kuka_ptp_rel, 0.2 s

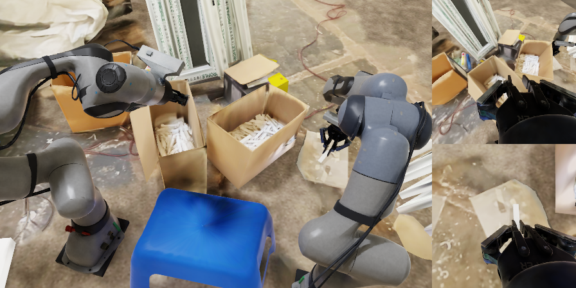R joints -3 42 4 -94 9 111 18, 564 -343 28, -43 19 -88, 39 92 1, 15. L joints -50 -62 8 -164 40 135 130, 326 172 413, 68 -17 -72, -25 -97 0, 36. Camera -432 -172 1184, 61 18 -77, 28 -96 0

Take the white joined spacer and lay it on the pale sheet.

R: PTP_REL {A1 -0.02, A2 -0.06, A3 0.03, A4 -0.32, A5 0.02, A6 0.55, A7 -0.04}
R: GRIP(0.1)
L: PTP_REL {A1 -0.08, A2 -0.09, A3 0.08, A4 -0.05, A5 0.12, A6 -0.07, A7 -0.05}
L: GRIP(35.6)
